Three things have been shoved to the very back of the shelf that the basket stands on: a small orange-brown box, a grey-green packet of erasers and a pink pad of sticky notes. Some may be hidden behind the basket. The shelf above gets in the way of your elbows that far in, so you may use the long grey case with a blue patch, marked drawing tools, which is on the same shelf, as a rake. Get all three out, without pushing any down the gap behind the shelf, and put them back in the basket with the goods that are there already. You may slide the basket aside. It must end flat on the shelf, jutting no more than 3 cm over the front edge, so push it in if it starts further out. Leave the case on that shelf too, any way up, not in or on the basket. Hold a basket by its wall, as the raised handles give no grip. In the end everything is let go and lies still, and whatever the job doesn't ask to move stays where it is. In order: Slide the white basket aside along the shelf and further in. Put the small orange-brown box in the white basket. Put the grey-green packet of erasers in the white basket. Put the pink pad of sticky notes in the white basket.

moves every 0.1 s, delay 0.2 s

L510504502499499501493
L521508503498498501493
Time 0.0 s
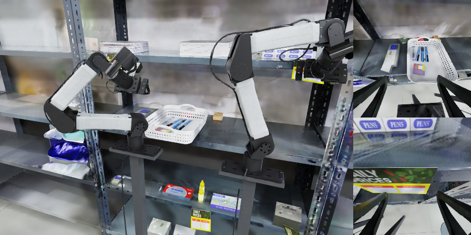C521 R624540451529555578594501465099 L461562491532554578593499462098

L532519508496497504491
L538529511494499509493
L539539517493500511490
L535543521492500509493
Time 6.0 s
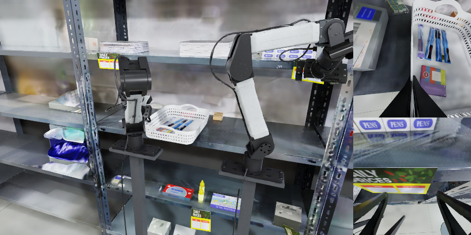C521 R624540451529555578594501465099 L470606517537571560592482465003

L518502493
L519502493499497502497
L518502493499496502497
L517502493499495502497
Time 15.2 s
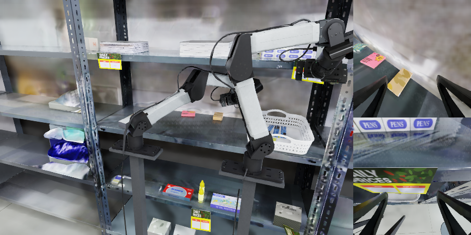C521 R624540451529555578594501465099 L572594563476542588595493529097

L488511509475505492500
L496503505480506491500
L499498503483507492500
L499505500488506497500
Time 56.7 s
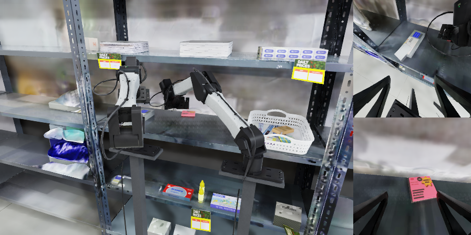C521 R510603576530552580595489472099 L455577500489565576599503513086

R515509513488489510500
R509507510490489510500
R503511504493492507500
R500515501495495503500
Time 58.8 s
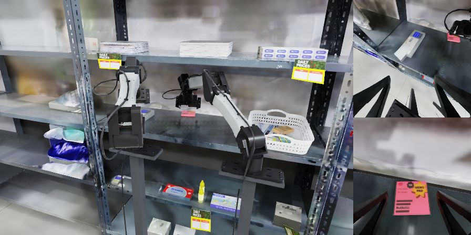C521 R521608582509571570599500487099 L455578500489565575599502513086

hold
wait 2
R499503501501501500500
R498508501502501500500
R497514500
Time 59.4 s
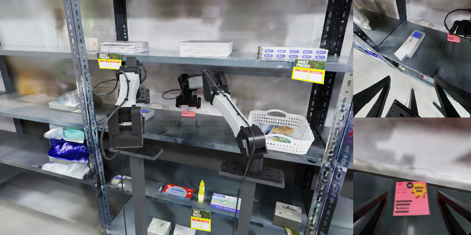C521 R521608583510571570599500487099 L455578500489565575599502513086

R497522497500501499500
R497525495
R497530493497501499500
R498532492496500499500
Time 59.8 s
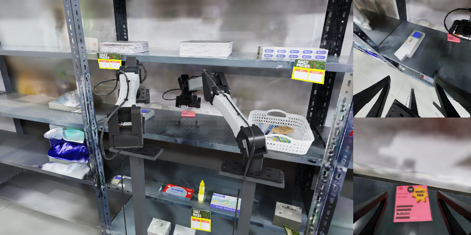C521 R521608585510567574599501486099 L455578500489565575599502513086

R497532494
R497535492496500499500
R497534492495500499500
R498530492495500499500
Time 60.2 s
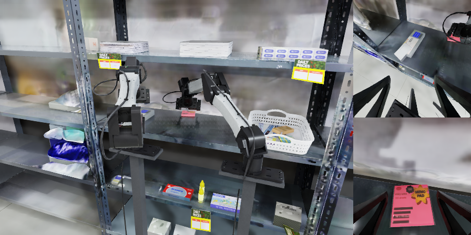C521 R522611585510566575599501485099 L455578500489565575599502513086

R497526493496500499500
R497522493496500499500
R497522493496500499500
R497522493496500499500
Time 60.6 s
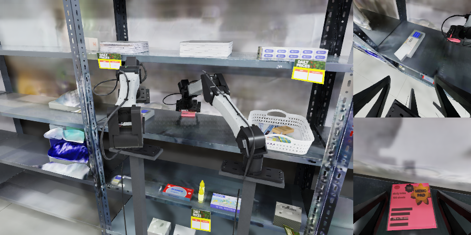C521 R522614585511566574599501485099 L455578500489565575599502513086

R497523492496500499500
R498520493496500499500
R497513495
R497512496
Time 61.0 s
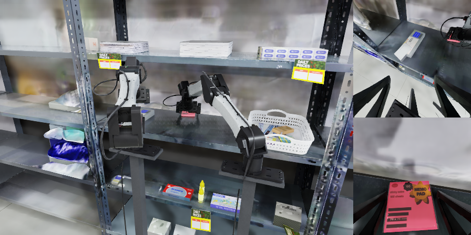C521 R522616584511567573599500484099 L455578500489565575599502513086

R497511496
R498511496
R497511496497499499500
R498511496497499500500
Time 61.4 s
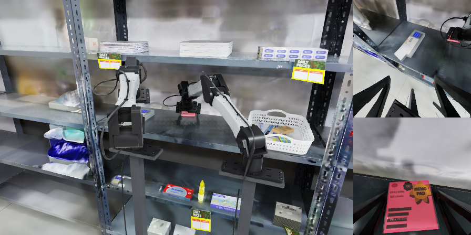C521 R522616584512567574599500483099 L455578500489565575599502513086

R498510497
R498509497
R498509498
R498509498
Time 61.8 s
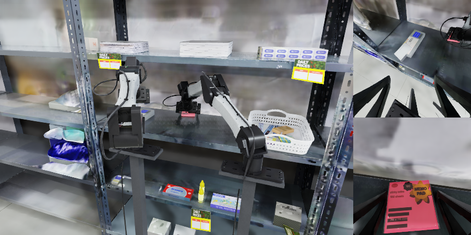C521 R522617584512567574598501483099 L455578500489565575599502513086

R498508498
R498508497
R498508497
R498509497
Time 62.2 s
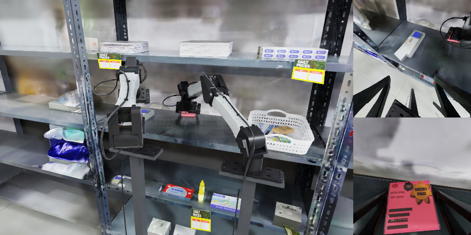C521 R522617584512566574598501483099 L455578500489565575599502513086

R499508497
R499508497
R499508497
R499508497
R499508497498498499460
R499508497498498499460
R501508497498499500460
R501508497498499500460
R501508497498499500460
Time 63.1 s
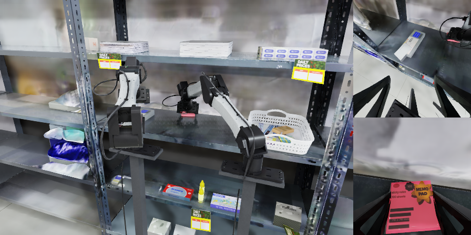C521 R521616584512566574599501483080 L455578500489565575599502513086

R501500497
R501491497
R501482498
R501475499
R501466503
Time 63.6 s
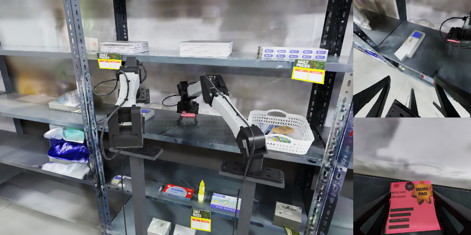C521 R521616584512567573599500483080 L455578500489565575599502513086

R500457506
R500458510505500502490
R500461512507500502490
R499462513509500503490
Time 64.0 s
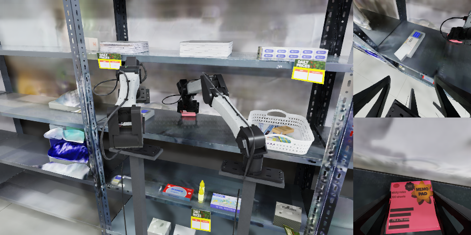C521 R522616581513573567599497484080 L455578500489565575599502513086

R500462512509500503490
R500462512509500503490
R500462512509501503490
R501463511508501503490
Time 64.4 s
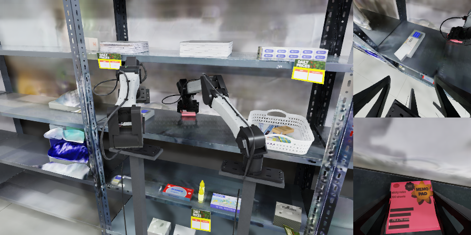C521 R521615581513573567599496485080 L455578500489565575599502513086

R502464510508501503490
R501465510508501503490
R499467507506501502490
R500471505505501501490
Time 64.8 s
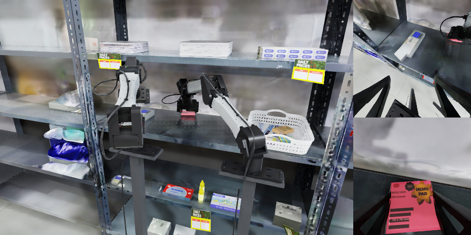C521 R521614583512572569599498486080 L455578500489565575599502513086

R500476504504501501490
R501485502
R501495501
R502502499
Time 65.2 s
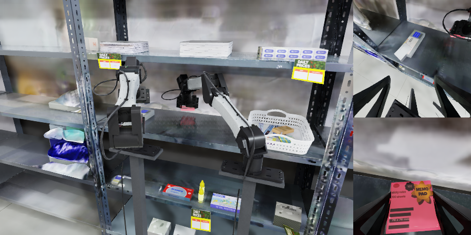C521 R520607584510569572599500486080 L455578500489565575599502513086

R502505499
R502505499
R502505499
R501504499
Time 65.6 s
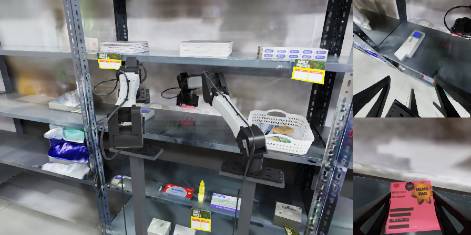C521 R520606584510568572599500486080 L455578500489565575599502513086

R501504500
R501504500
R500504499
R500504500
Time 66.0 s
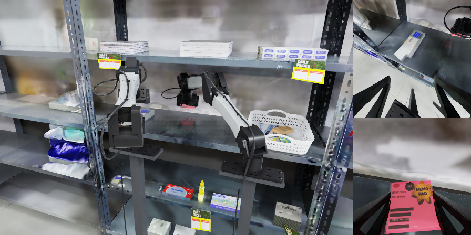C521 R520606584511568572599500485080 L455578500489565575599502513086

R500504500
R490487501506502500490
R481469502513504500490
R474468498516506499490
R467474488514507498490
R467481482513508497490
R472487480513510496490
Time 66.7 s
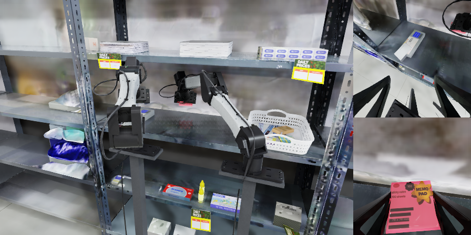C521 R514598585515556581598502481080 L455578500489565575599502513086

R476489476514512495490
R478489473515513495490
R481488467515514495490
R485488463514514495490
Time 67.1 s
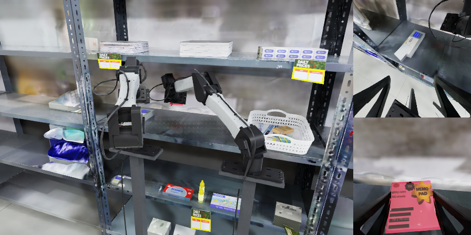C521 R503596581521544587597502476080 L455578500489565575599502513086

R493489460513514495490
R500489459512513495490
R509489458510513495490
R514488458508512495490
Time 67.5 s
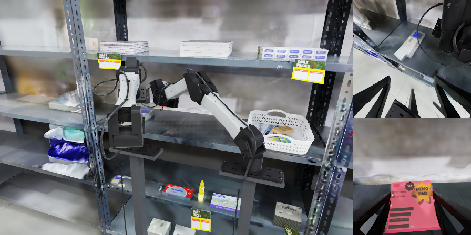C521 R494594570532528591594503466080 L455578500489565575599502513086

R523483460506511495490
R529480461504509495490
R537476463503508495490
R542476463502507496490
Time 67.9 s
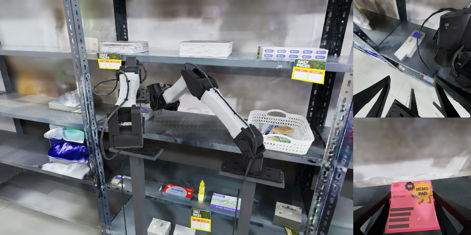C521 R498591558542518589590504457080 L455578500489565575599502513086

R550478464500507495490
R556480465500507495490
R564483467499506496490
R574486470498507496490
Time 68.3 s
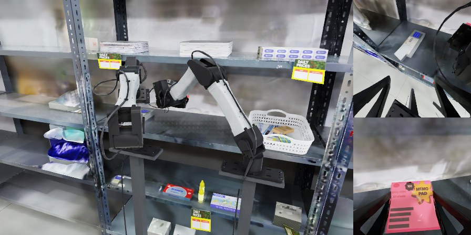C521 R511581544548513587587504451080 L455578500489565575599502513086

R579488473497506496490
R577490475497505496490
R575494479495503496490
R574498482494501496490
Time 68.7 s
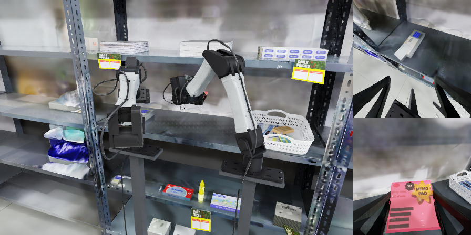C521 R537574535557511581581504442080 L455578500489565575599502513086

R573501485494499497490
R572503485494498497490
R569505485493497497490
R567507485492496497490
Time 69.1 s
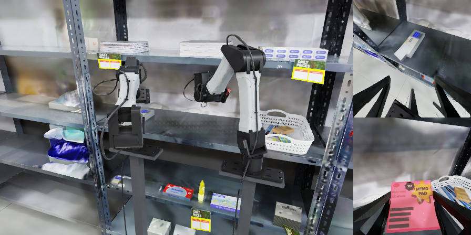C521 R565570529564511576576502435080 L455578500489565575599502513086

R564511483490494498490
R561514482489493498490
R555518481488491500490
R549521482487489501490
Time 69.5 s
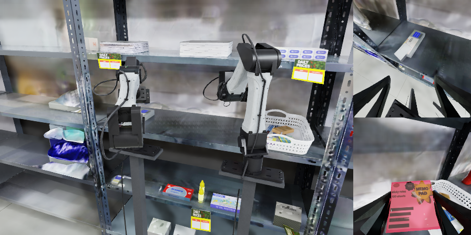C521 R588569523568514572573498432080 L455578500489565575599502513086

R538524483486487503490
R529527484485485504490
R519528486486484505490
R512529486487485505490
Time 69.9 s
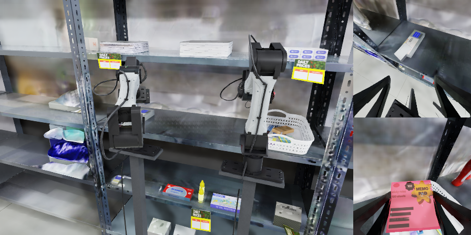C521 R612572515567525570574490433080 L455578500489565575599502513086

R504531487487484506490
R499534487487485507490
R496533487488485508490
R494533486489486508490
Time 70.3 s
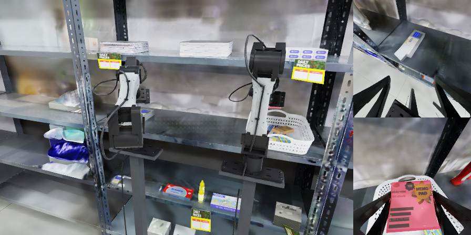C521 R618577510561536571579486440080 L455578500489565575599502513086

R492534486489486508490
R489536486489486508490
R486541485488486509490
R484544484488486511490
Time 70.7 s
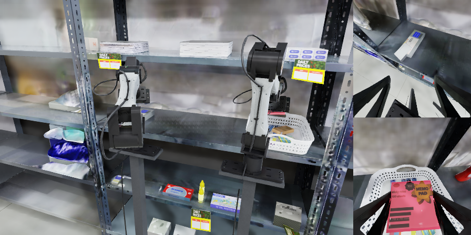C521 R620584506552548571584485448080 L455578500489565575599502513086

R482547482488485512490
R480549482488485513490
R479545486489486512490
R479538490491487511490
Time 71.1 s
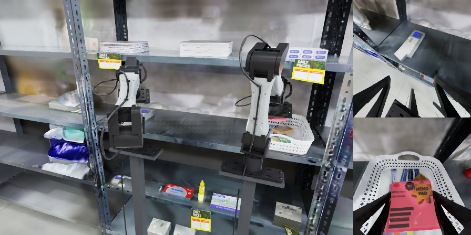C521 R619594501540560569590488458080 L455578500489565575599502513086

R482530493494488509490
R484526494495490508490
R484524494495491508490
R485523495495491508490
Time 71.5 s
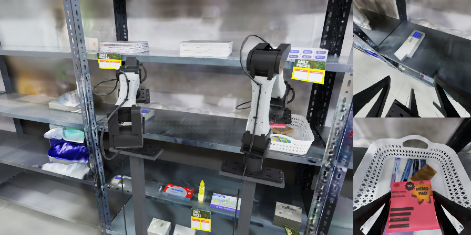C521 R617599499532566568594490466080 L455578500489565575599502513086

R486521495496492507490
R487519496497492507490
R487518496497492507490
R486520495496492508490
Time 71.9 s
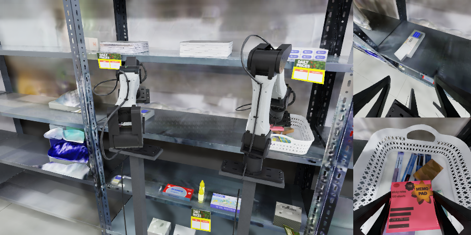C521 R615603498526570567595493471080 L455578500489565575599502513086

R486519495497492508490
R487517496497493508490
R486518494497494508490
R485519492497495507490
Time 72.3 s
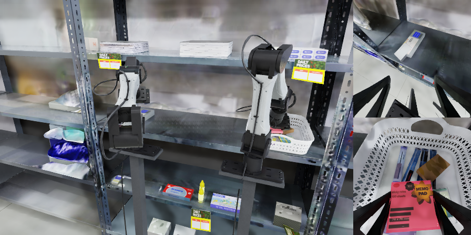C521 R613606497520573566597495475080 L455578500489565575599502513086

R487515493498496506490
R488515493498496506490
R488515493498497506490
R488515493498497506490
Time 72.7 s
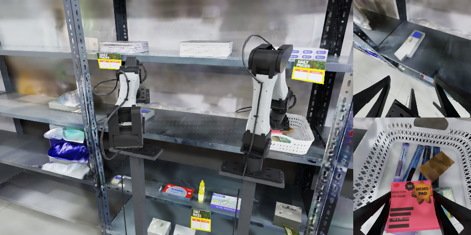C521 R612607497518574565597496477080 L455578500489565575599502513086

R488515493498497506490
R488515493498497506490
R489514494498497505490
R492510496499498504490
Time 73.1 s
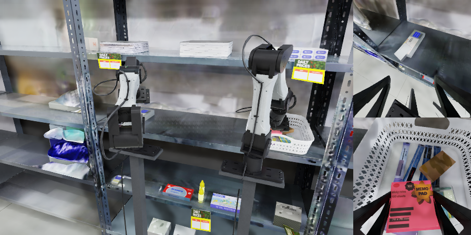C521 R612608496516574565597498478080 L455578500489565575599502513086

R496504498
hold
hold
hold
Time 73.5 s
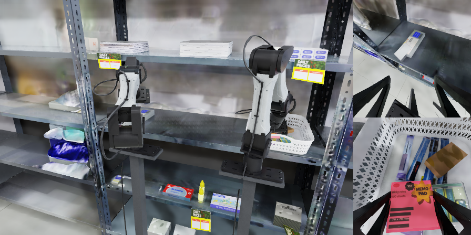C521 R609611495512576564598502480080 L455578500489565575599502513086

hold
hold
R501500500500500499518
R501500500500500499518
R501499500500500500515
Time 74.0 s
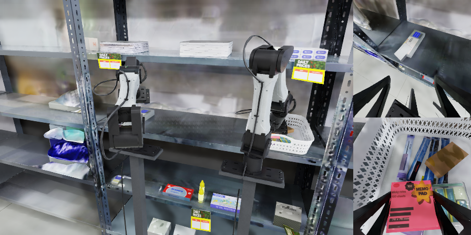C521 R609611495512576564598502480081 L455578500489565575599502513086

hold
hold
hold
R508484505503504494500
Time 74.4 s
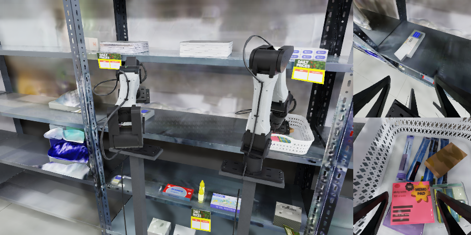C521 R610611495512576564598501480096 L455578500489565575599502513086

R517467510507508488500
R524457511508513484500
R526454511507517483500
R525458509506519484500
R527457509506522483500
R525452508508523483500
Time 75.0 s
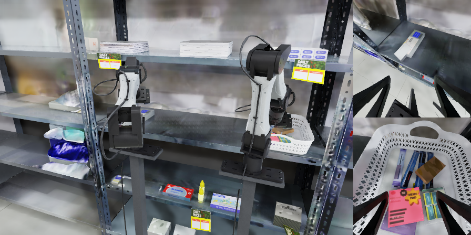C521 R614603496527570566595491472096 L455578500489565575599502513086

R522448505510524483500
R513452495511523485500
R505456486512522486500
R495466475512517490500
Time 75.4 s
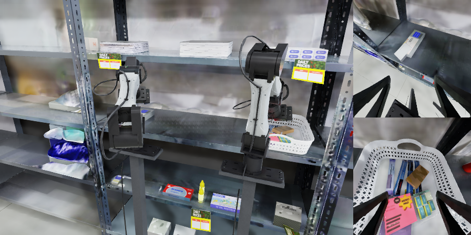C521 R617594498547562563587479456096 L455578500489565575599502513086

R488480465510513494500
R486487465509509497500
R483489469509505499500
R483490474508501501500
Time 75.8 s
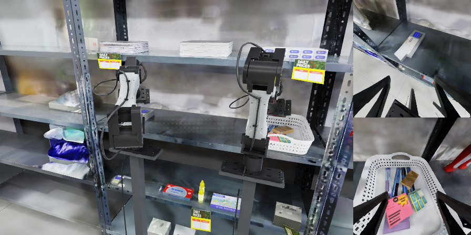C521 R613584490561549563578476443096 L455578500489565575599502513086

R483491478508499502500
R484491484507497503500
R483493488506495504500
R484491491506495505500
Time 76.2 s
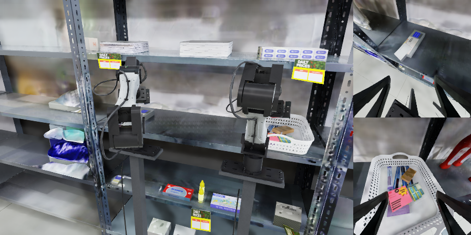C521 R609582482561546565578480441096 L455578500489565575599502513086

R485489493506495505500
R487487494506496504500
R489484495506496504500
R490484495506497504500
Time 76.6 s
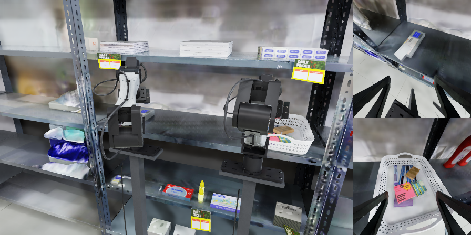C521 R603580477554546571583485446096 L455578500489565575599502513086

R490482495507497503500
R490480495507497503500
R490479495507497503500
R491479495507497503500
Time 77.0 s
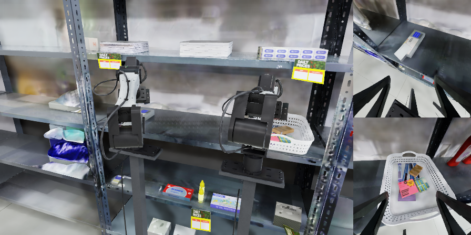C521 R600580475549547573585489449096 L455578500489565575599502513086

R491479495507498503500
R491479495507498503500
R491479496507498503500
R492480496507498503500
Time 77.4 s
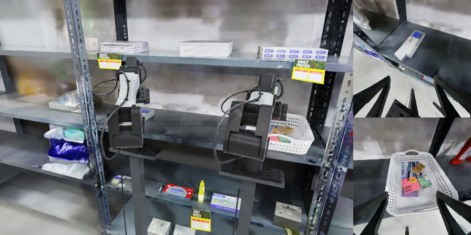C521 R596580472545549575588493452096 L455578500489565575599502513086

R492481495506498502500
R491481494506498502500
R491480494506498502500
R491480494507499503500
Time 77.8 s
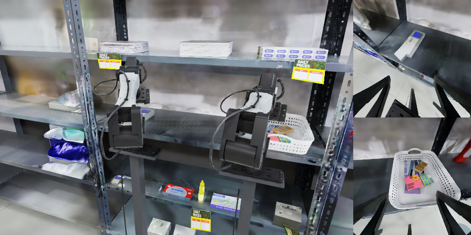C521 R593579469541550576589497455096 L455578500489565575599502513086

R490481493507499503500
R489482492506498503500
R489482492506498503500
R493491496503499504500
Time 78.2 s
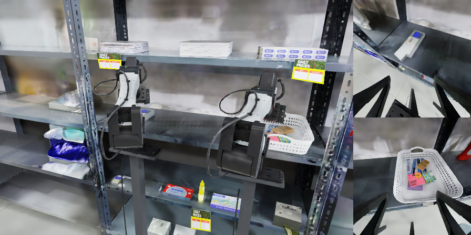C521 R590579466536551578590501457096 L455578500489565575599502513086

R496500500500500504500
R498499501
hold
R500497500
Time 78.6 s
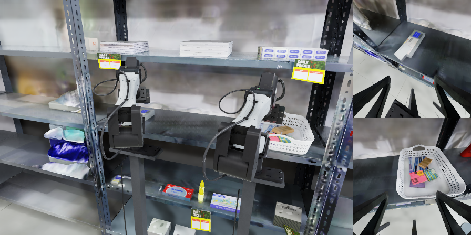C521 R588579465534552578591504458096 L455578500489565575599502513086

R500496500
R500496500
R501496500
R502495499
